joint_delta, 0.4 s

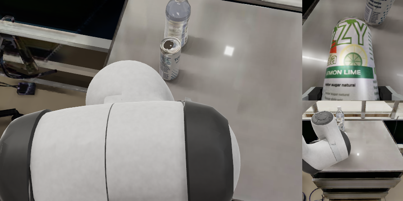R joints 20 34 -11 -141 -14 201 62, 513 105 39, 42 7 -91, 16 -99 0, 64. Camera 132 18 907, 45 9 -89, 19 -98 0

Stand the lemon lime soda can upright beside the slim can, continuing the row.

R388419590509401347474498
